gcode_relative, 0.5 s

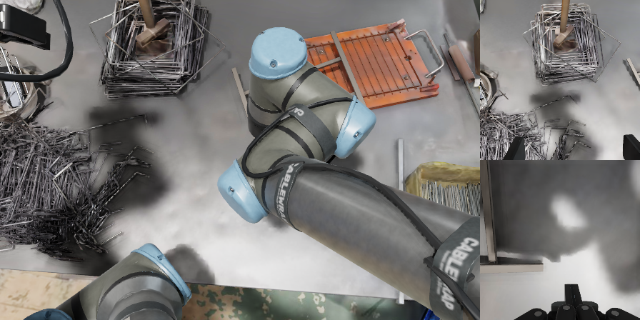R 400 -7 86, -1 1 -100, -91 -42 0, 0. L 379 333 416, 48 -2 -88, -1 -100 1, 88. Camera 64 -12 775, 41 8 -91, 9 -99 -4

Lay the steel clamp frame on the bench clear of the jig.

T1 G91 G1 X128.5 Y-75.7 Z-6.4 A-8.7 B-13.4 C-3.4 S0.0
